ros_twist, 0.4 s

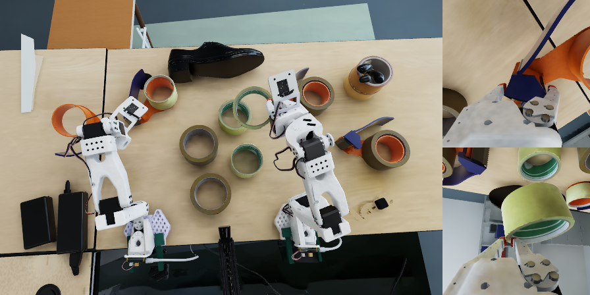R 232 -106 206, 80 22 -55, -29 96 -4, 6. L 206 236 112, 22 6 -97, 61 77 19, 52. Camera 6 14 696, 26 -3 -96, -5 -100 2

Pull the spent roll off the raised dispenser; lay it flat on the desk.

right_twist: {linear: {x: -0.014, y: -0.025, z: -0.046}, angular: {x: -0.01, y: 0.12, z: -0.09}}
right_gripper: {position: 0.000}
left_twist: {linear: {x: -0.013, y: 0.104, z: -0.020}, angular: {x: 0.03, y: 0.10, z: 0.23}}
left_gripper: {position: 0.013}
